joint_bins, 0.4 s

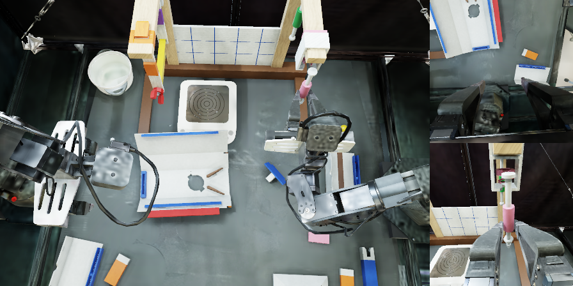R joints 13 6 26 -81 101 122, 134 -131 276, 100 1 0, 1 -100 3, 15. L joints -18 -27 17 2 91 -18, -60 240 279, -1 -15 -99, -100 0 1, 57. Camera -183 23 836, 36 2 -93, 5 -100 0

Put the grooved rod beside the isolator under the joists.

128 128 127 128 128 128 0 128 128 128 128 128 128 246
